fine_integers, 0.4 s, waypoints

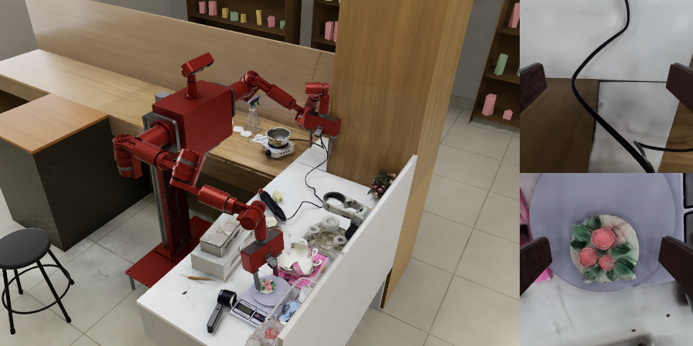R 603 -350 74, 14 -2 -99, -17 -98 0, 83. L 401 409 166, 0 -2 -100, -100 -3 0, 94. Camera 1216 -1296 1299, -46 68 -56, 83 56 0
60251,-34974,7355,31119,-2727,2284,8289,40085,40908,16571,22468,-21823,213,9379

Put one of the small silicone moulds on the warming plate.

63680,-30558,15627,31376,811,4941,8354,40085,40907,16572,22467,-21824,215,9379
